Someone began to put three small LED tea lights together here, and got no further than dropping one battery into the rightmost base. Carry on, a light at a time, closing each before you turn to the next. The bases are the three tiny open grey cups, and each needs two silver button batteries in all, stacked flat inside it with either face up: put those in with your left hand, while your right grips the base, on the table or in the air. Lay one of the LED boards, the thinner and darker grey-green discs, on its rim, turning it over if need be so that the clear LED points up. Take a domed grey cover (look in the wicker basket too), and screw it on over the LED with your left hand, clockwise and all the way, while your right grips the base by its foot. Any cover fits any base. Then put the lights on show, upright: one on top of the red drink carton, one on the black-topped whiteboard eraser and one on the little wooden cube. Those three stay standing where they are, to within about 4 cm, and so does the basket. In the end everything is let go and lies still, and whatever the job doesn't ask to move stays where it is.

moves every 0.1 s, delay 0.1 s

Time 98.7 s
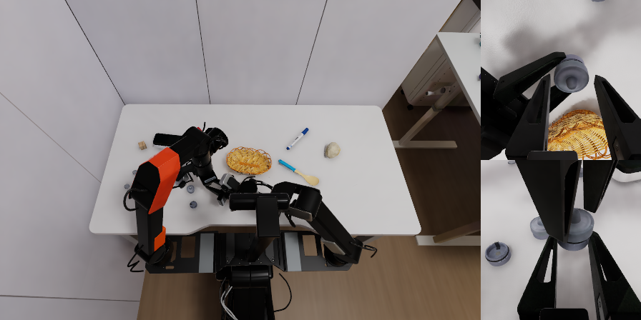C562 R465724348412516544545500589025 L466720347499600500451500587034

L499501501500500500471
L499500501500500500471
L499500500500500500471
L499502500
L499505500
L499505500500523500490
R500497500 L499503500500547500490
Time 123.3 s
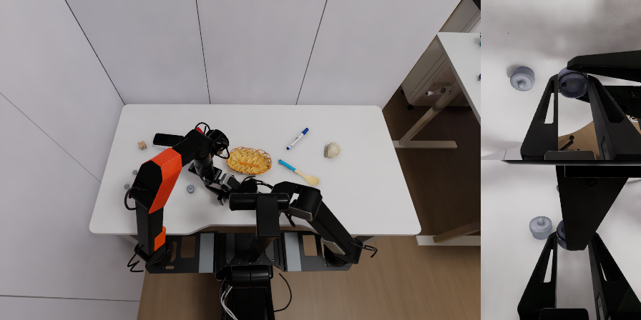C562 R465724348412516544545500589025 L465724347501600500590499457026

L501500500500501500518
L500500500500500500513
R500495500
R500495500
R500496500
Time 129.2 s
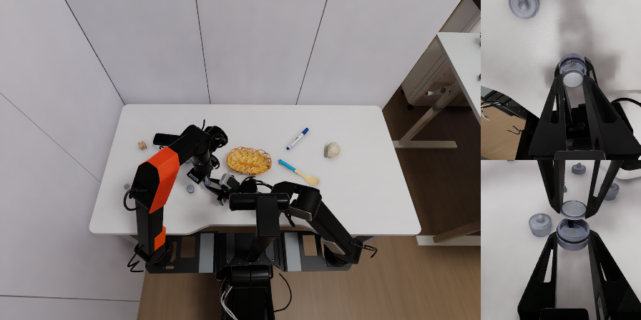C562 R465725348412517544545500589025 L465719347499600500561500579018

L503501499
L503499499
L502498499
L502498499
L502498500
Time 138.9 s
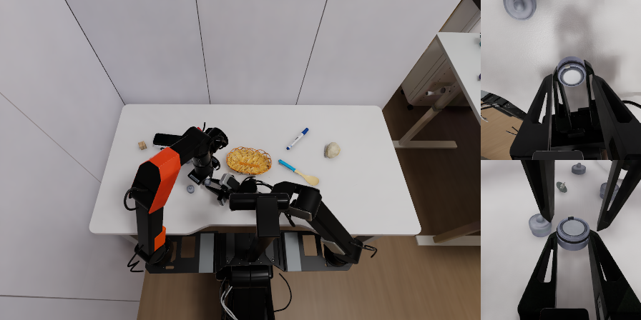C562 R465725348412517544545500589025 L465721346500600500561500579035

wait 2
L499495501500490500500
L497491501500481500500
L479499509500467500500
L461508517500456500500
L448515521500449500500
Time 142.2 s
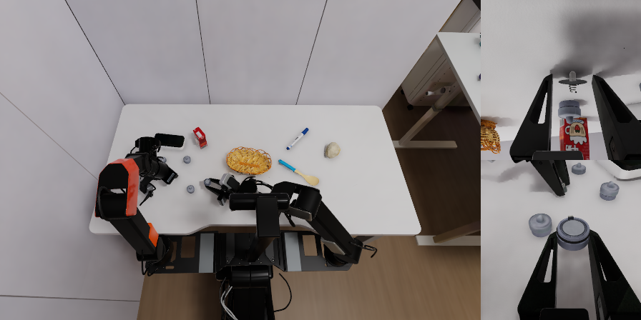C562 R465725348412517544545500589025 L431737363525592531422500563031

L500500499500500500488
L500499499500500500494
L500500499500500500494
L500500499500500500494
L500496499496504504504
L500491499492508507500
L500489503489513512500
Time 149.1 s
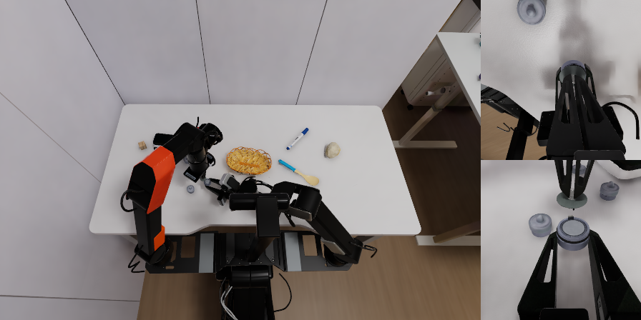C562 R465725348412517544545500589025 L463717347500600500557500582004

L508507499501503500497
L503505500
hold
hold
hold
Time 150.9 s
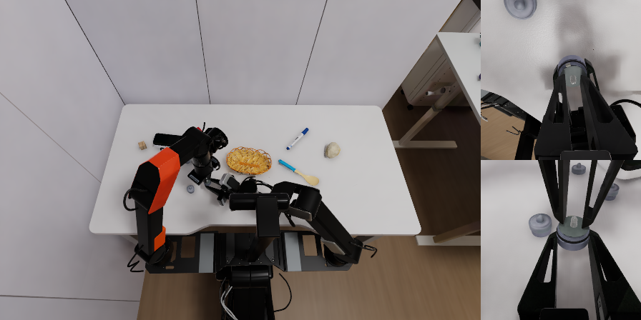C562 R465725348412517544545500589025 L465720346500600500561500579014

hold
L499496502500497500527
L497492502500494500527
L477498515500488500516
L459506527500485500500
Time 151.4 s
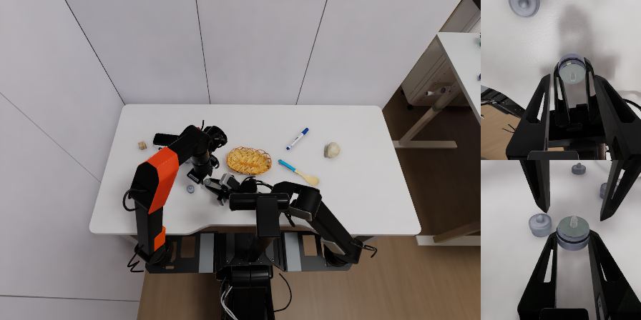C562 R465725348412517544545500589025 L464719347500600500557500582039

L446512535500481500500
L444515535500480500500
L443517535499479500500
L444518535498479500500
L448517533498481500500
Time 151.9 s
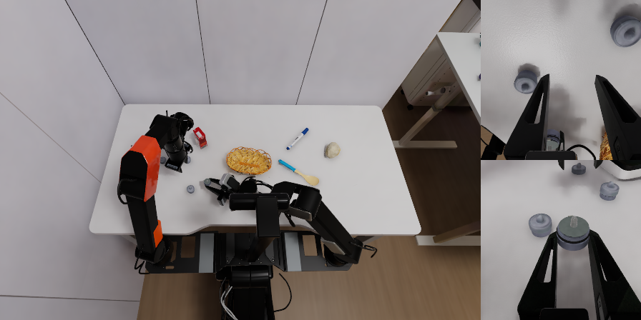C562 R465725348412517544545500589025 L440723363500600501530499595040

L453517531499483500500
L461515526499486500500
L467513522499488500500
L476510516499491500500
L482508511499493500500
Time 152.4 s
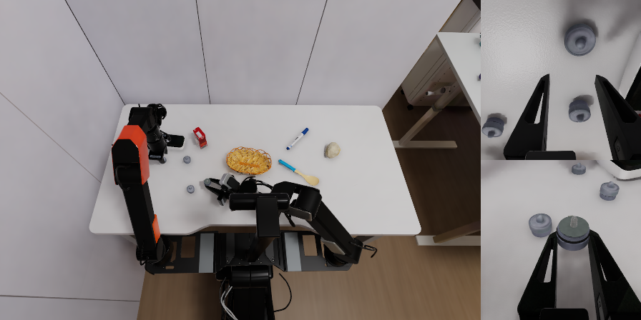C562 R465725348412517544545500589025 L421729375500600501506499600040

L491506506499496500500
L497504502
L500502500
hold
hold
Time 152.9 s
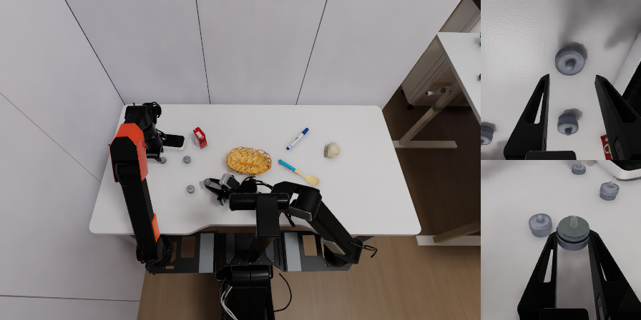C562 R465725348412517544545500589025 L417730377500600501502499600040

L500507500
L500513500
L500516499
L500515499
L500511499
L500507499
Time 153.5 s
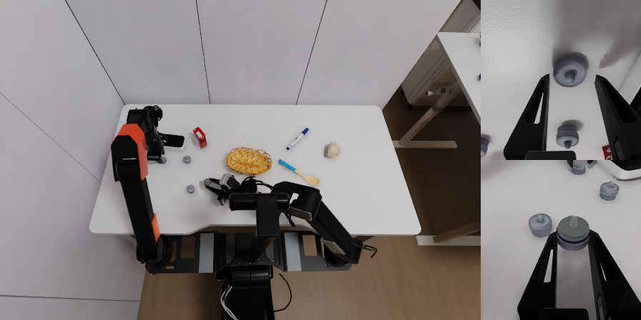C562 R465725348412517544545500589025 L417735378500600501501499600040

L500504499500500500460
L500502499500500500460
L500501499500500500471
L500500500500500500471
L500500500500500500471
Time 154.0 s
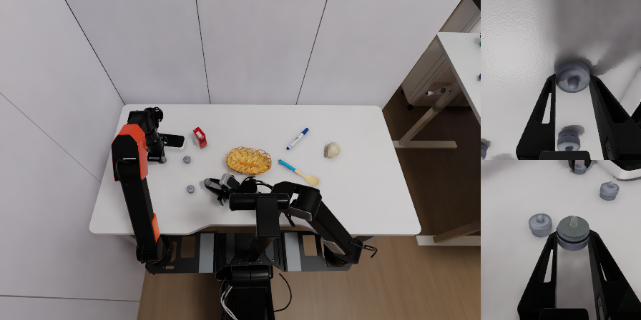C562 R465725348412517544545500589025 L417736377500600500501500600030

L506493496500498500490
L512486492500496500490
L527478483500493500490
L539472476501491500490
L552471468502491500490
L557473463502490500490
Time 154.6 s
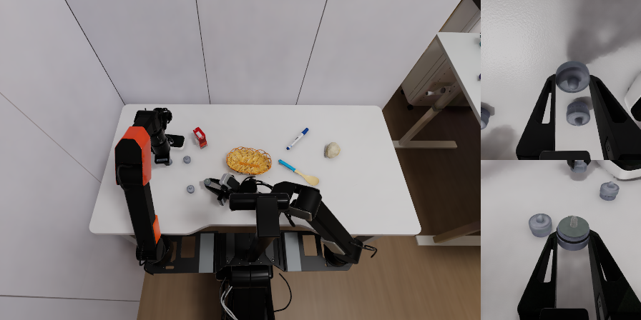C562 R465725348412517544545500589025 L427730371499600499486501599030

L559474461501491500490
L558475462501491499490
L557477464501492499490
L556478465501493499490
L544485473501495499490
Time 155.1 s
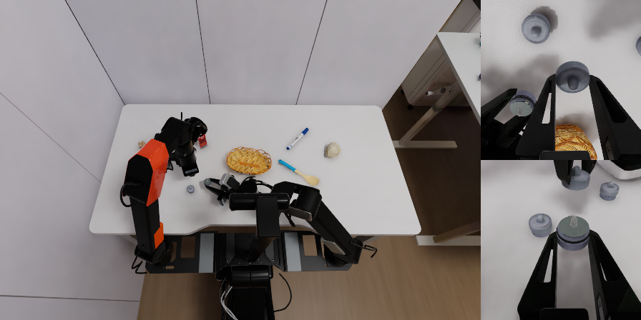C562 R465725348412517544545500589025 L454720354498600499464501593030

L532493480501496499490
L518502489
L511507494
L505506498
L502502498
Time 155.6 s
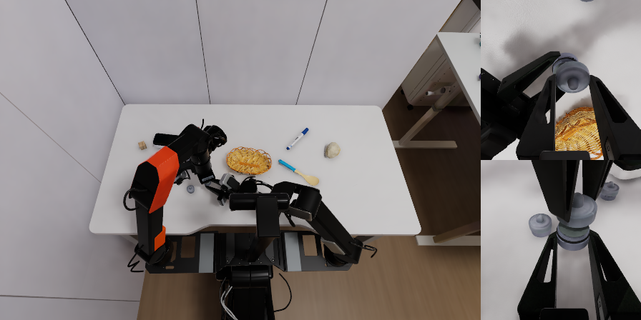C562 R465725348412517544545500589025 L465719347499600500458500591029

L502500499
L502500499
L502500499
L501500499
L501500499
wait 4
L501500499
L502501497
L502504498
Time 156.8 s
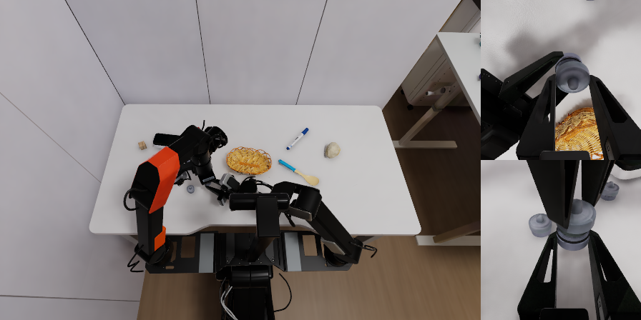C562 R465725348412517544545500589025 L466719347499600500459500591029

L501507499
L500507500
L500507499
L500507500
L500506500
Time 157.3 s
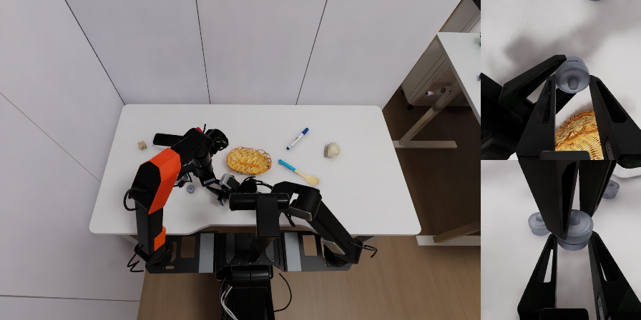C562 R465726348412518544545500589025 L466722346499600500459500591029

R499497500 L499504500
R499496500 L500502500
R499496500 L500500500
R499496500
R499496500
R500497500
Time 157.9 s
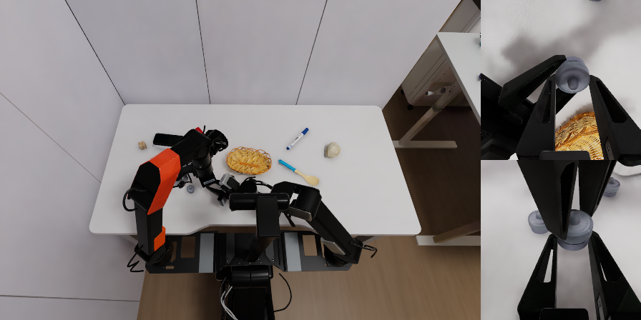C562 R465726348412518544545500589025 L466722346500600500459500591029

R500497500
R499497500
hold
hold
L500502500500522500490
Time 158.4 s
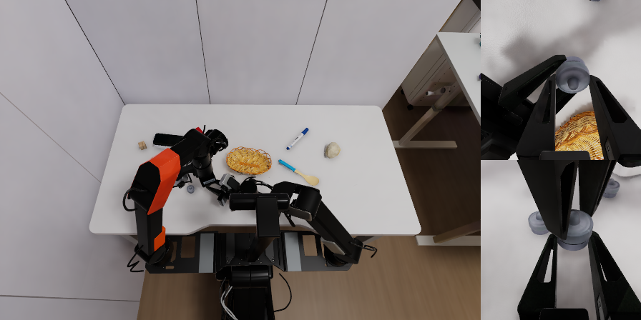C562 R465726348412518544545500589025 L466722346500600500459500591029

L500502500500543500490
L500502500500550500490
L500502500500550500490
L500502500500551500490
L499502499500552500490
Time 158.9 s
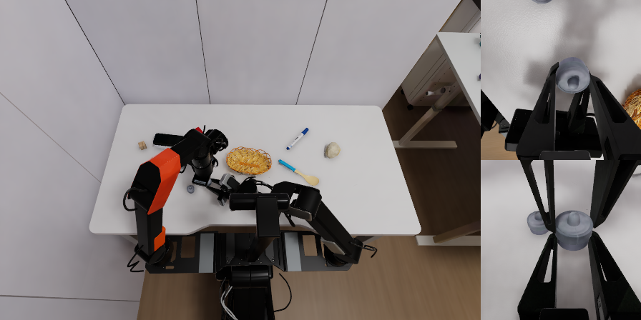C562 R465726348412518544545500589025 L466722346500600501534499594029

L499501499500550500490
R500498500 L499501499500551500490
L499501499500552500490
L499501500500550500490
L499501499500536501490
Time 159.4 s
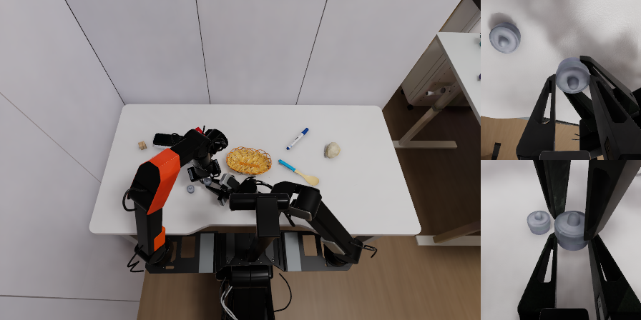C562 R465726348412518544545500589025 L465722347502600501596498528029

L499501498500523501490
L500501499499511501490
L500501498499504501490
hold
L500502499
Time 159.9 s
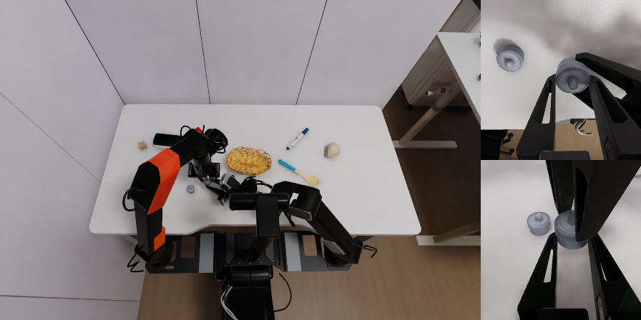C562 R465725348412518544545500589025 L465722347502600501600498501029

L500502499
L500502499
L500502499
L500502499
L500500499
L500498499
L500498499500502500514
L500499499500501500513
L500500499500501500511
R501512499498500497490 L501499501
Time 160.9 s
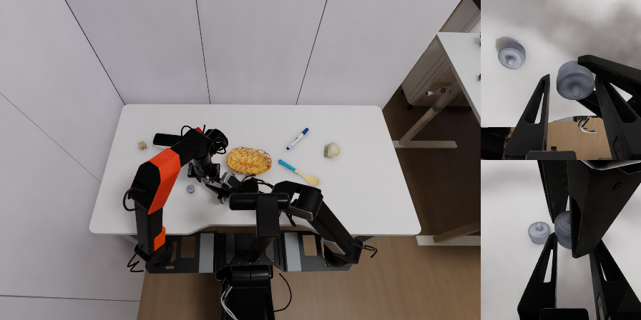C562 R465722349412514545545500589025 L464722346500600500600500499040

R501514499498500497490 L501499502
R501512499498500497490 L501498502
R501510499498500497490 L501498502
R500506499 L500489501
R500503499 L499479500
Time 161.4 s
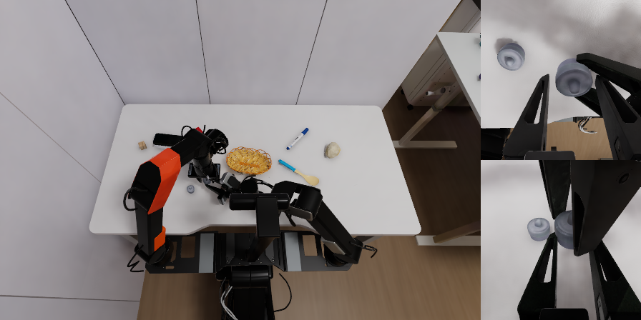C562 R465724349412516544545500589025 L465722346501600500600499499041

R499492506 L488473499505508497500
R499482513 L478471497509516495500
R496470527501499502490 L467495494512518495500
R495464538501499502490 L464519493514518495500
R493473555501499501490 L466531490512515498500
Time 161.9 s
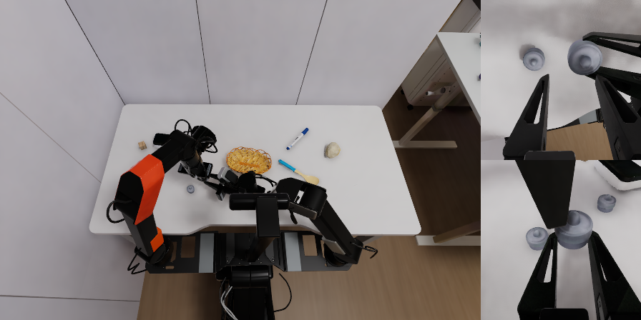C562 R463720353411519541542501591025 L458717347508599511596495474041

R490475564502499503490 L472529490510512499500
R491483570501500502490 L481520494508509499500
R491492568500500500490 L485514495505506499500
R490489567501499501490 L492506497503502499500
R491488567 L495502498
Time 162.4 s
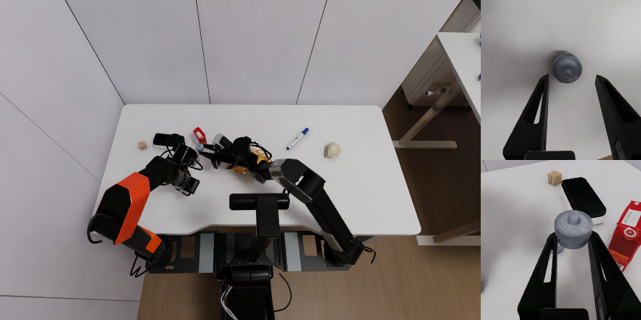C562 R457712380409518537537501593025 L448729345512597522590498456041

R494491557501500501490 L498499499
R495494545 L498499499
R497498526 L498499500
R499502512 L498499500
R501503504
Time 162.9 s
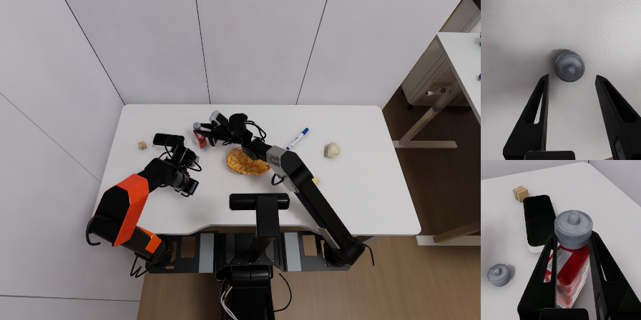C562 R454711401408517536537501593025 L448729344513597523590498456041

R502500502
R502497502
R501497502
R501498502
R502498502
R501498501
hold
R501502499
R502504498
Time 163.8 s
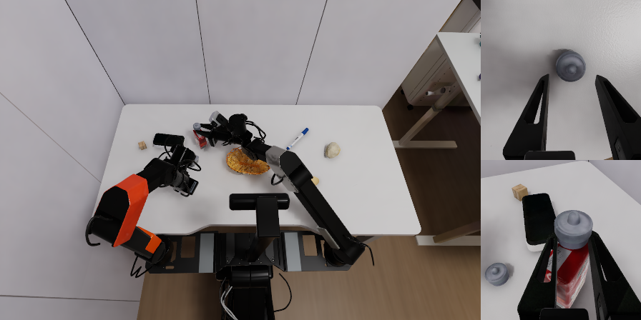C562 R454712401408517536537501593025 L448729345513596523590498456041

R503506497
R502507498
R501507499
R500505500
R501507501
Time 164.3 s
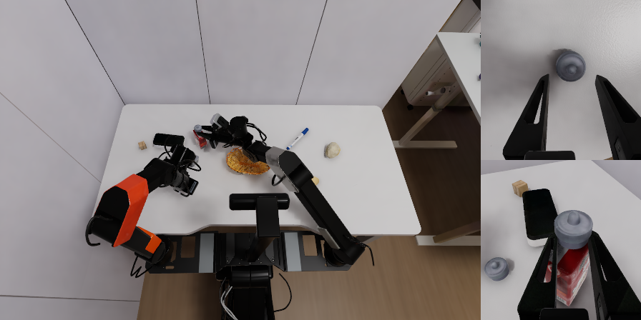C562 R455714400408516536537501593025 L448729344513596523590498456041

R501508501
R501509501
R500506501
R500505501
R500505501
